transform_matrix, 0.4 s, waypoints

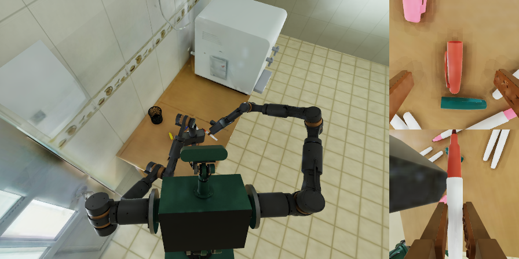R 455 -85 137, -8 58 -81, 61 -61 -50, 10. L 427 24 37, 0 0 -100, -18 98 0, 63. Camera -119 46 1204, 49 -3 -87, -5 -100 1
right matrix: 0.788 0.610 -0.081 0.455 0.534 -0.613 0.582 -0.085 0.305 -0.502 -0.809 0.137; gripper: 0.010
left matrix: -0.983 -0.185 0.004 0.427 -0.185 0.983 -0.003 0.024 -0.004 -0.003 -1.000 0.037; gripper: 0.063

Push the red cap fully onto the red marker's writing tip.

right matrix: 0.786 0.614 -0.081 0.456 0.540 -0.615 0.574 -0.086 0.303 -0.495 -0.815 0.135; gripper: 0.000
left matrix: -0.983 -0.182 0.004 0.427 -0.182 0.983 -0.007 0.024 -0.003 -0.008 -1.000 0.029; gripper: 0.027
